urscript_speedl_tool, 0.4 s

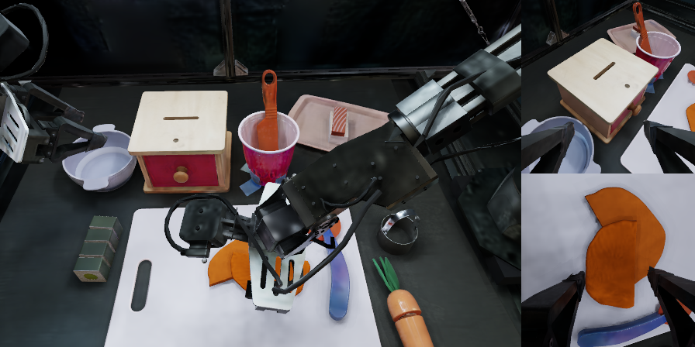R 6 490 251, -18 96 20, 12 -18 98, 63. L -237 359 392, 64 57 52, 66 -5 -75, 63. Camera 537, 0 76 65, 100 0 0

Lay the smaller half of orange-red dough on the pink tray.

speedl(in_tool([-0.002, -0.006, 0.016, 0.00, 0.00, 0.00]), a=5) # right
rq_move(1) # right
speedl(in_tool([0.000, 0.000, 0.000, 0.00, 0.00, 0.00]), a=5) # left
rq_move(0) # left
